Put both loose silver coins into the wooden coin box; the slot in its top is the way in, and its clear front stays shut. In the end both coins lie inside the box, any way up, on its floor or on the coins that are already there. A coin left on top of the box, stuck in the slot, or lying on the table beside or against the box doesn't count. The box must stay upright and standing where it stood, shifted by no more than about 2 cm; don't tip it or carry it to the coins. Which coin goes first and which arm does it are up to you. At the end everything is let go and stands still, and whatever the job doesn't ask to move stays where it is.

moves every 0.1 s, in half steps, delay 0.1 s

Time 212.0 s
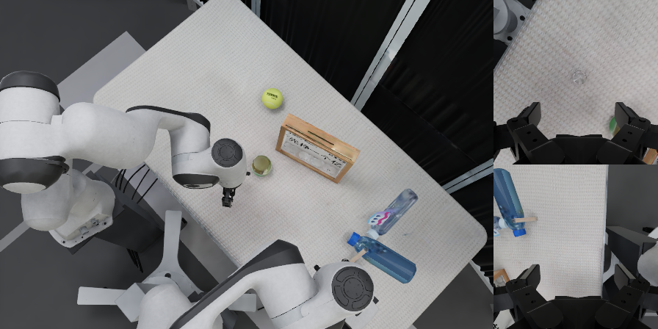C574 R539772258500600502428502430085e433701201 L486835330500600500515500599085e400694321

L497498501
L496500500
L496502500
hold
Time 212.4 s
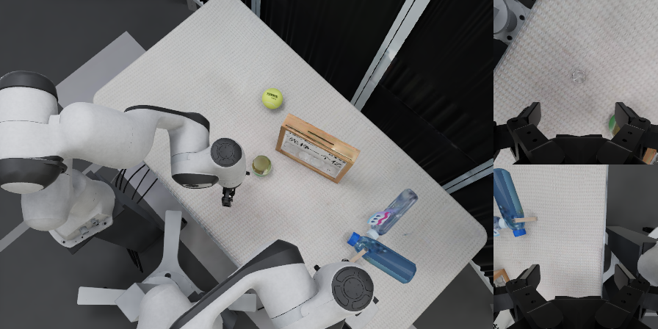C574 R539772258500600502428502430085e433701201 L486834330500600500516500599085e399694321

hold
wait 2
L488520505500498500463
L477540507500498500463
L469560510500498500460
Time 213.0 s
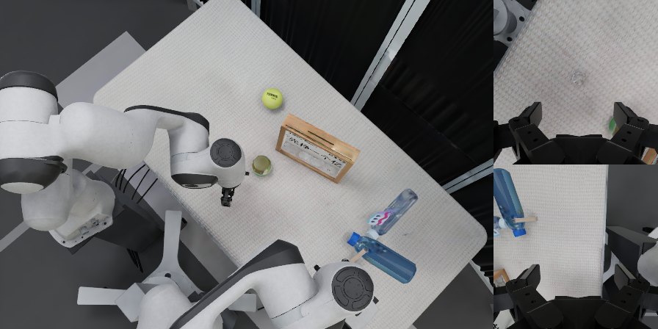C574 R539772258500600502428502430085e433701201 L484835330500600500516500599074e399694321

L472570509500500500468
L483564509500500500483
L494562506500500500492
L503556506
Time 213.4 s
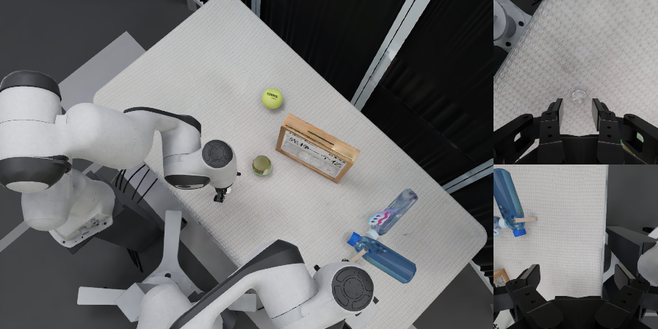C574 R539772258500600502428502430085e433701201 L479840331499600500515500599034e401694322

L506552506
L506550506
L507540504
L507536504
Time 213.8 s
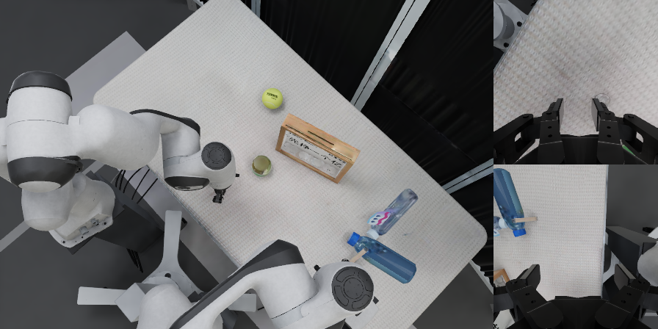C574 R539772258500600502428502430085e433701201 L477846331499600500515500599034e405696322

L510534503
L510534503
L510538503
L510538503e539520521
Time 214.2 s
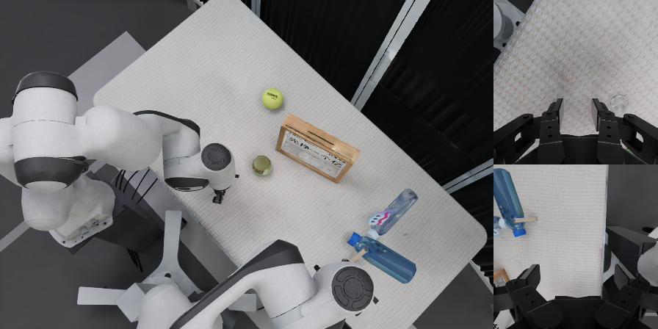C574 R539772258500600502428502430085e433701201 L477848331499600500515500599034e408697323

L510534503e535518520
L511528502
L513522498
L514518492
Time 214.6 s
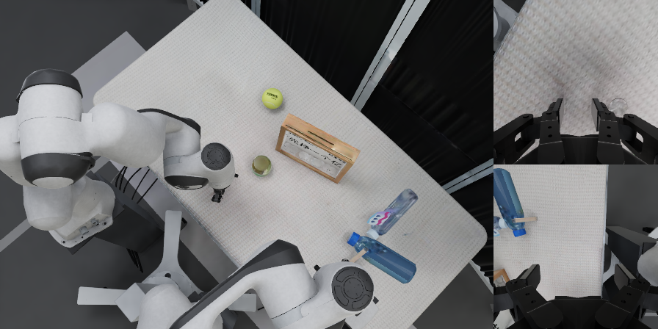C574 R539772258500600502428502430085e433701201 L477851332498600500517500599034e409697324

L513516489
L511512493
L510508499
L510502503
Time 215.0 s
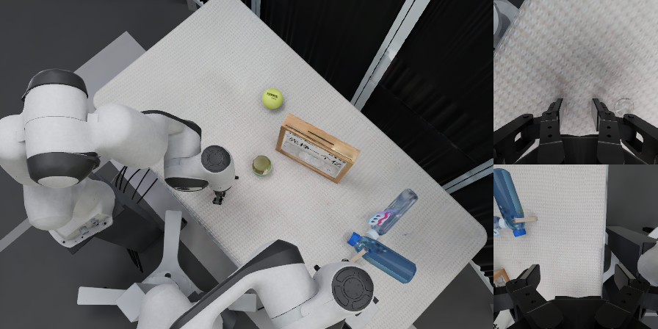C574 R539772258500600502428502430085e433701201 L477853331499600500515500599034e412699325

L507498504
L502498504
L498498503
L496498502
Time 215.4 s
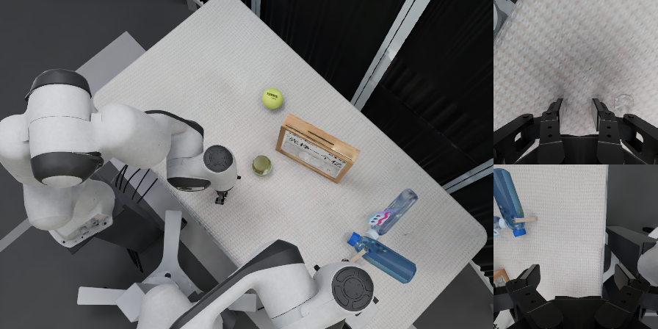C574 R539772258500600502428502430085e433701201 L479853331500600500515500599034e413699325

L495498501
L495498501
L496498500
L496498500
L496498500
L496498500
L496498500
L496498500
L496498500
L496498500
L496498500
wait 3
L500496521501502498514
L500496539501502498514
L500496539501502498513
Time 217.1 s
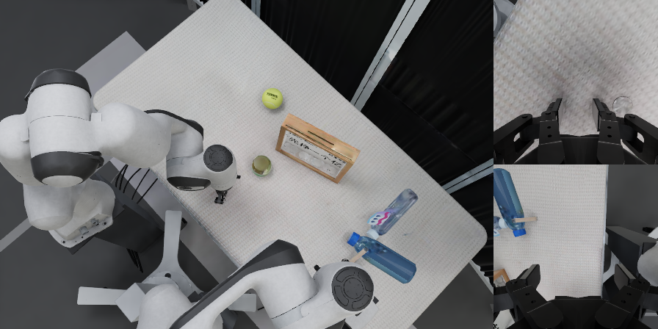C574 R539772258500600502428502430085e433701201 L478853332499600500514500599041e413699326

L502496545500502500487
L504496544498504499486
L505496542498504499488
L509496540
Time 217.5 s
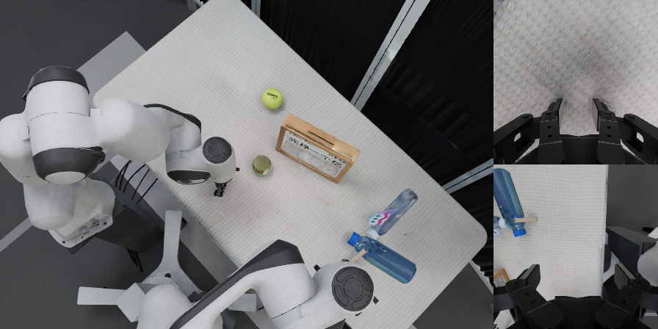C574 R539772258500600502428502430085e433701201 L478853337499600501514500599034e412699327

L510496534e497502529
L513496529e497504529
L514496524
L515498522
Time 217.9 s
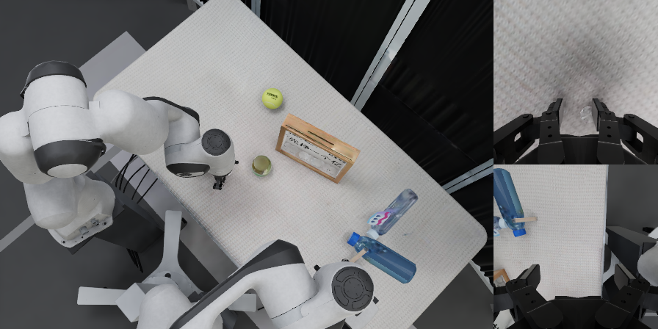C574 R539772258500600502428502430085e433701201 L477853343499600501515500599034e412699330

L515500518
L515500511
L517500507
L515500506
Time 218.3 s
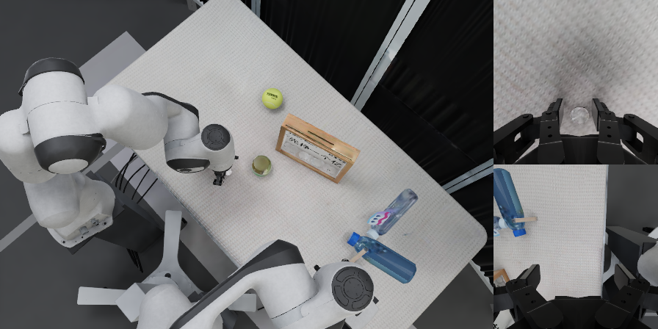C574 R539772258500600502428502430085e433701201 L477853346499600501513499599034e411699331

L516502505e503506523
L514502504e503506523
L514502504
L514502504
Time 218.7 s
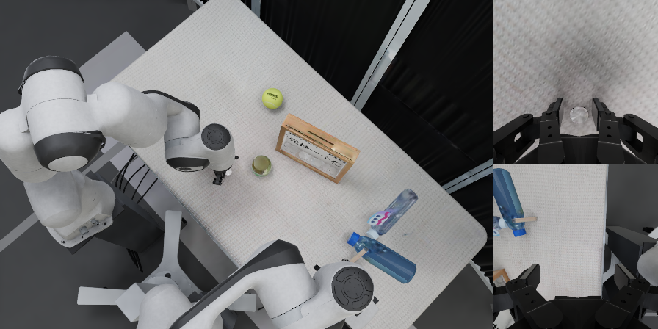C574 R539772258500600502428502430085e433701201 L477853346499600501515499599034e411699332

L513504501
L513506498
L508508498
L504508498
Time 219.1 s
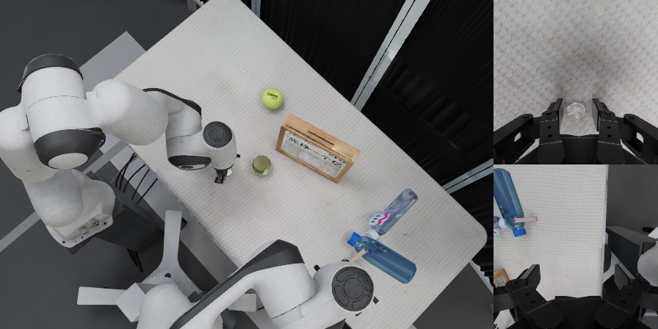C574 R539772258500600502428502430085e433701201 L478852347500600500515500599034e411699333

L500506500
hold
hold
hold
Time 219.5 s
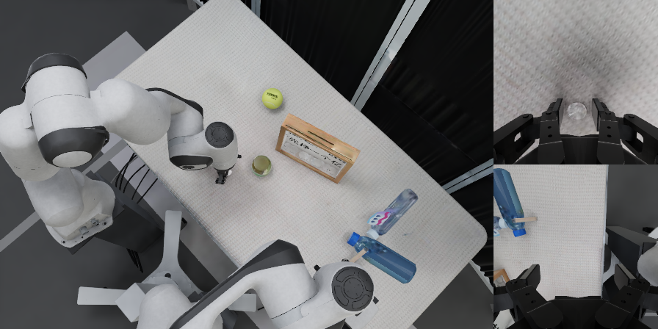C574 R539772258500600502428502430085e433701201 L479853346499600499516501599034e412700334

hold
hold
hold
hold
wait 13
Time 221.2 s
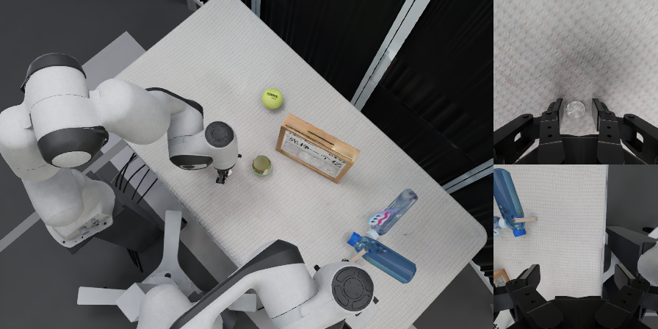C574 R539772258500600502428502430085e433701201 L479853347499600500515500599034e412700334

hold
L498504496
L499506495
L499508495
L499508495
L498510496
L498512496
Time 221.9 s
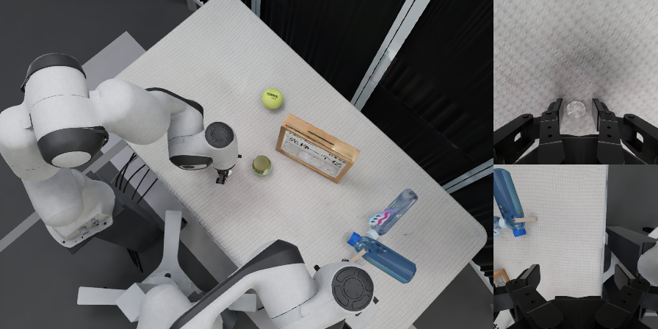C574 R539772258500600502428502430085e433701201 L479853346499600500515500599034e412700334

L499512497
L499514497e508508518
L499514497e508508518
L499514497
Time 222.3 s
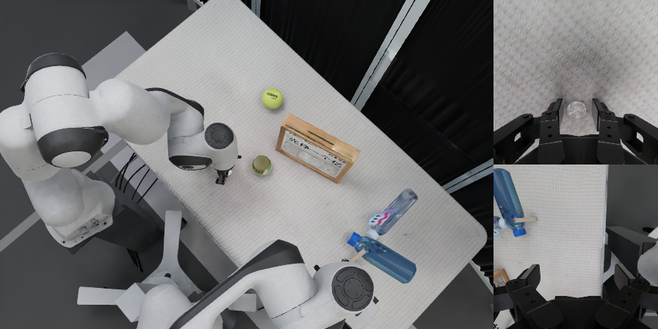C574 R539772258500600502428502430085e433701201 L479853346500600501516499599034e412700334

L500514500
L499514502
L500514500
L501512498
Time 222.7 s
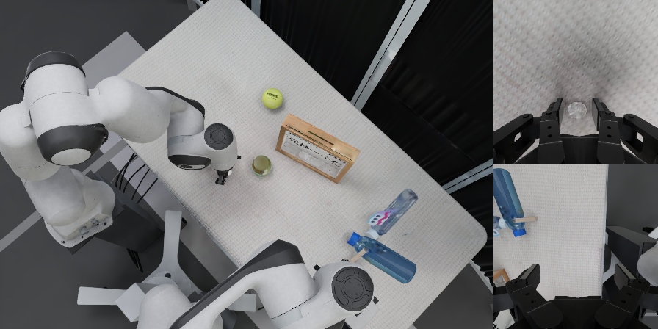C574 R539772258500600502428502430085e433701201 L479853346500600501515499599034e411700335

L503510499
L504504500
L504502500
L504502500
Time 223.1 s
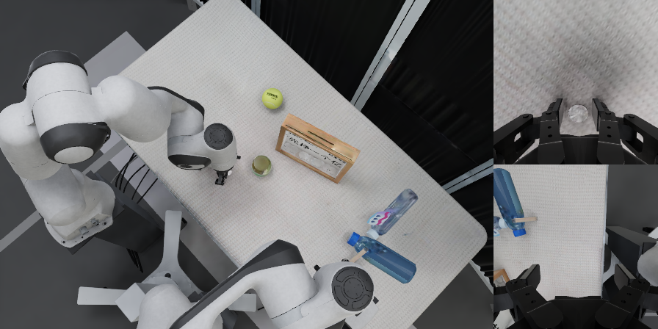C574 R539772258500600502428502430085e433701201 L478854346499600500515500599034e412701336

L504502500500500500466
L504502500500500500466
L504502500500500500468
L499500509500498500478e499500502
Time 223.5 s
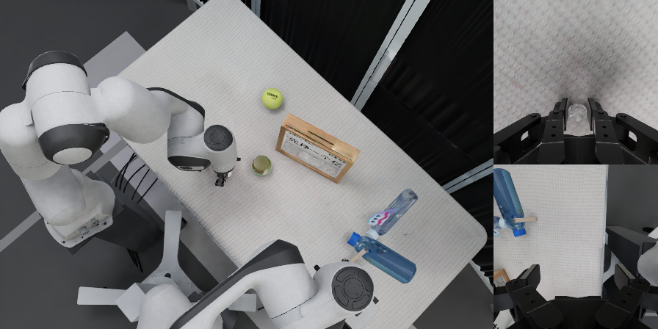C574 R539772258500600502428502430085e433701201 L478854345500600500516500599022e412700336

L499498509500498500478
L498498508500500500478
L499498506
L500498504
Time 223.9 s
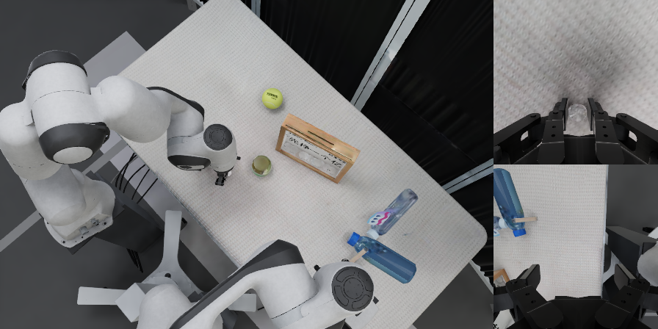C574 R539772258500600502428502430085e433701201 L478854345500600500515500599023e412700336

hold
hold
hold
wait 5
L501480503e485490489
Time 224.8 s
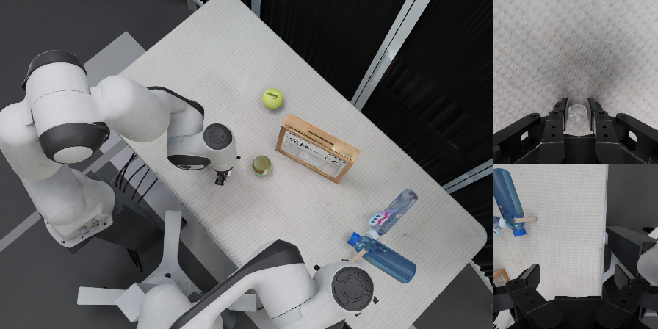C574 R539772258500600502428502430085e433701201 L478854346500600500516500599023e412700336

L502448501e456474472
L498430499e442468461
L497434498e443468462
L491446499
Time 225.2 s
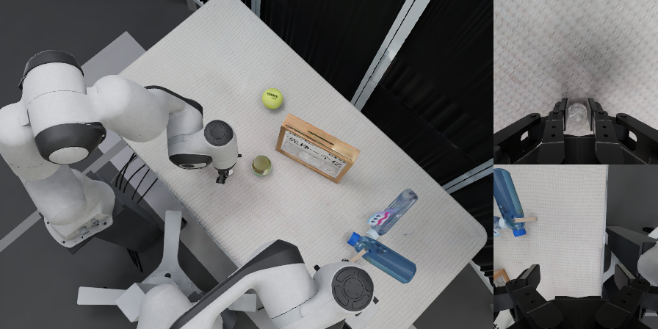C574 R539772258500600502428502430085e433701201 L480851346501600498516502599023e410699335

L486466496
L482482494
L482490492
L480490491
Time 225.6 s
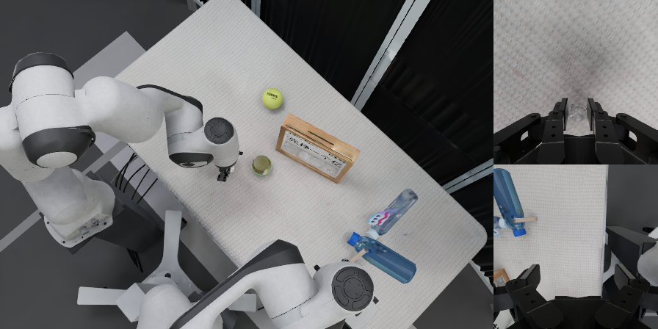C574 R539772258500600502428502430085e433701201 L481847347501600500516500599023e406697333

L483490493
L488488497
L493490500
L496492502
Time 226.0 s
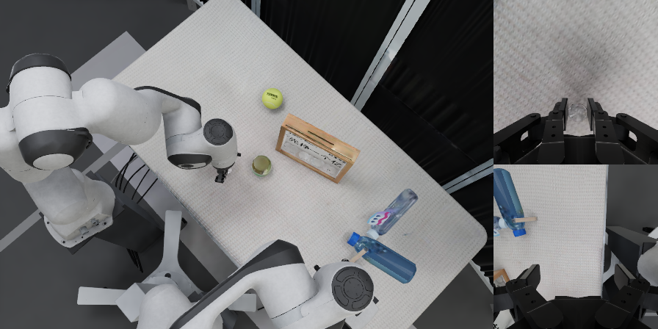C574 R539772258500600502428502430085e433701201 L479846345500600499516501599023e405697332

hold
hold
L503504499
L503504499
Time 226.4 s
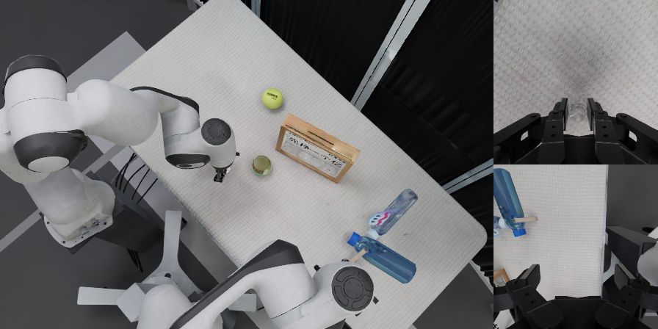C574 R539772258500600502428502430085e433701201 L478845346500600500516500599023e404696331

L503504499
L503504499
L503504499
L503504499
L503504499
L503504499
L503504499
L503504499
L503504499
L503504499
L503504499
L503504499
L504502500
L504500500
L506498501
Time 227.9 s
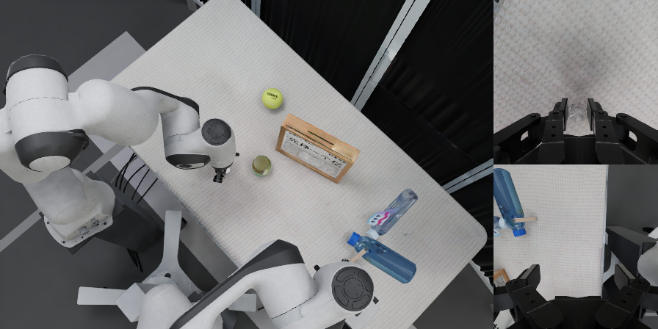C574 R539772258500600502428502430085e433701201 L478845345499600500516500599023e404696331

L506498501
L506498501
hold
hold
hold
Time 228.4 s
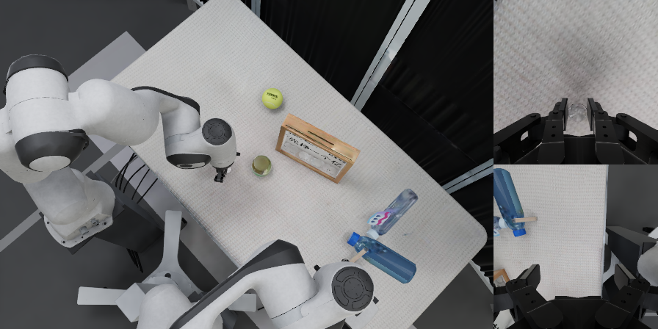C574 R539772258500600502428502430085e433701201 L478845346500600500516500599023e404696331

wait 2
L504476500509514501490
L511450502519528499490
L515426502528540500490
L515408502534546501490
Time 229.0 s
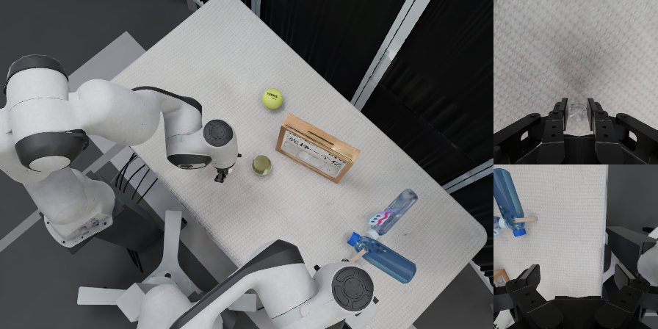C574 R539772258500600502428502430085e433701201 L480844346501600502523498597023e404696331

L515396502537548503490
L514394504540548503490
L516396505542546504490
L519402504541546505490
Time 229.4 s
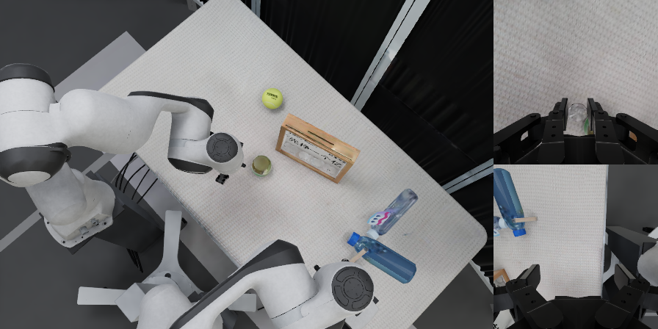C574 R539772258500600502428502430085e433701201 L485834345502599514542486590023e399694325

L525408505543546506490
L529412506543546506490
L535418504543544506490
L539420504544544507490
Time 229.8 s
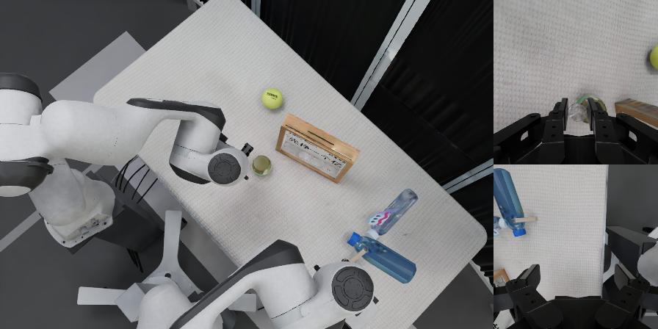C574 R539772258500600502428502430085e433701201 L491821344506594532565471571023e393692319

L543422506544542507490
L545424506546540508490
L550426506547540507490
L554430506549538508490
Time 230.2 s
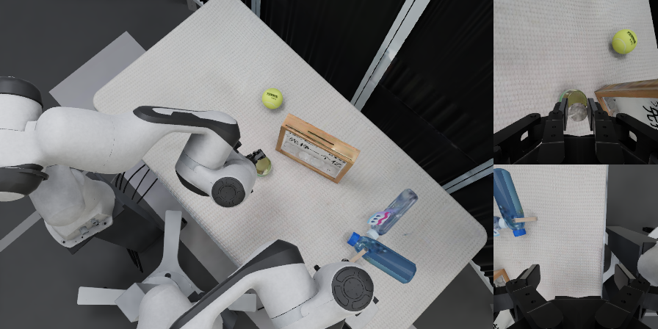C574 R539772258500600502428502430085e433701201 L497813343511588546578464551023e393692318

L560438505549536508490
L565446503548536509490
L570454504548534509490
L574460504550532510490
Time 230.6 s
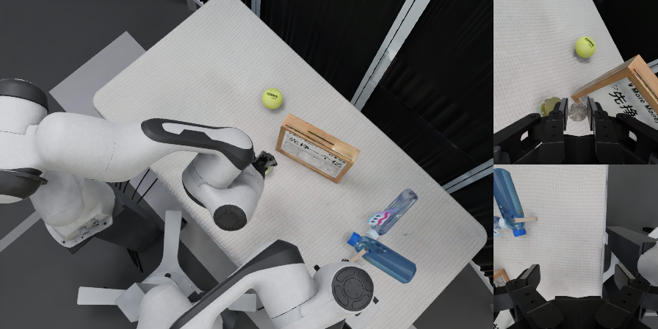C574 R539772258500600502428502430085e433701201 L506803343519575563588458523023e395693317

L577464508551530509490
L579466507551530509490
L581470508552528507490
L580470510553526505490
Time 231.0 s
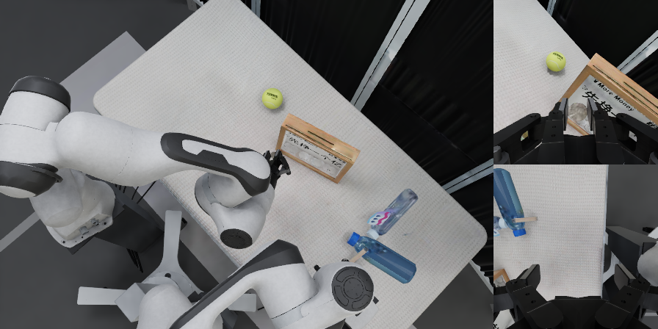C574 R539772258500600502428502430085e433701201 L515799344527560575592461498023e403695320

L579472512554524506490
L579472512555524505490
L580474514555524505490
L579476516556522503490
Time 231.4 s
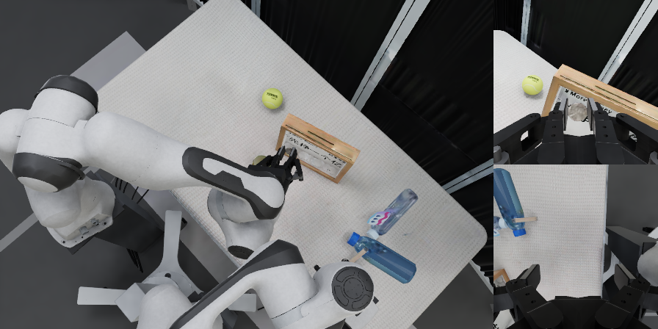C574 R539772258500600502428502430085e433701201 L525797346535541584592469477023e412699323

L559480514541516501490
L554480515539514500490
L552476514538514499490
L549470515539514497490
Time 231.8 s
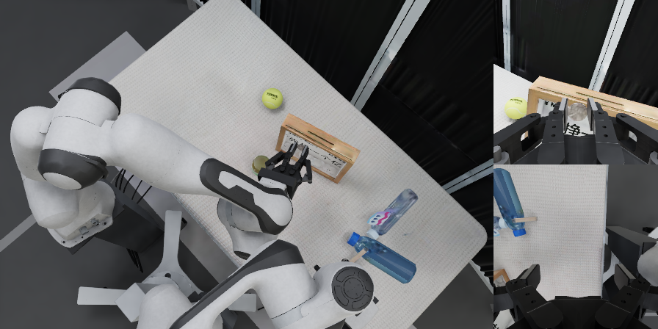C574 R539772258500600502428502430085e433701201 L533797349541526588591479464023e421704325

L539474509528510496490
L534476506526508495490
L533474503526508495490e519514479
L533472503526510495490e519512476
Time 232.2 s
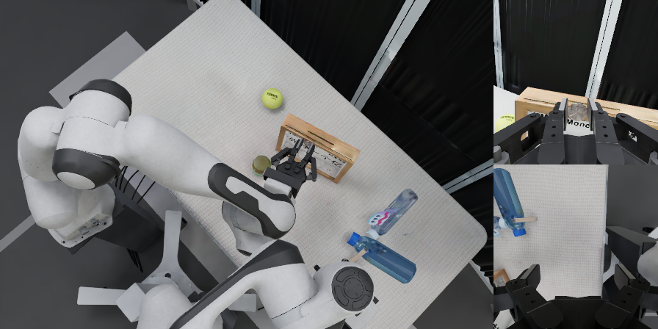C574 R539772258500600502428502430085e433701201 L537798352543516589590485459023e425707325

L533472503526510495490
L531472502525510496490
L533472503525510496490
L529472503523508497490
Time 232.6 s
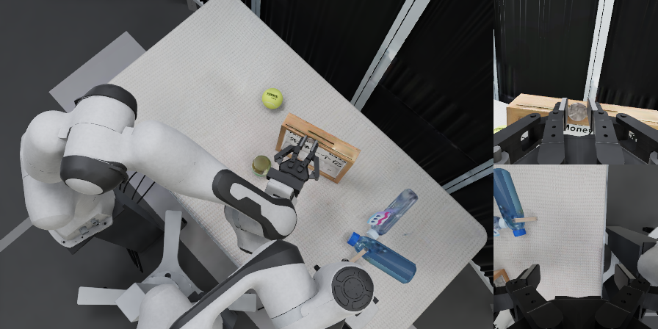C574 R539772258500600502428502430085e433701201 L539798353546509588589489455023e428709323

L524470498519508495490
L520470493515506495490
L519468491510506494490
L518468492510506494490
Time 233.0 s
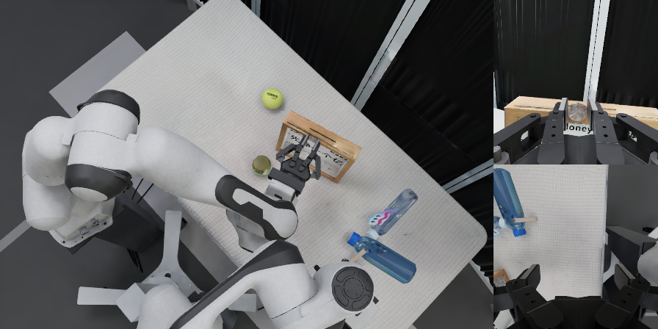C574 R539772258500600502428502430085e433701201 L540798354547505588588492454023e429710321

L517468494510506494490
L512472495507504495490
L506482497505502496490
L502490497
